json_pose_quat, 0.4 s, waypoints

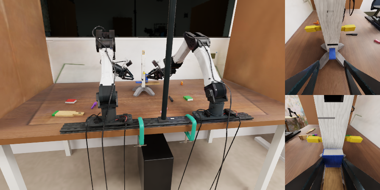R 435 10 123, 0 97 -22, 100 1 1, 40. L 435 126 118, 1 -85 -52, -100 0 -1, 59. Camera -597 174 378, 93 -11 -36, -12 -99 0
{"right": {"position": [0.435, 0.010, 0.123], "rotation": [0.439, -0.548, -0.558, -0.443], "gripper": 0.040}, "left": {"position": [0.435, 0.126, 0.118], "rotation": [0.343, 0.615, -0.618, 0.350], "gripper": 0.059}}

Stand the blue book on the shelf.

{"right": {"position": [0.435, 0.012, 0.118], "rotation": [0.436, -0.547, -0.560, -0.444], "gripper": 0.028}, "left": {"position": [0.435, 0.126, 0.119], "rotation": [0.343, 0.614, -0.618, 0.351]}}
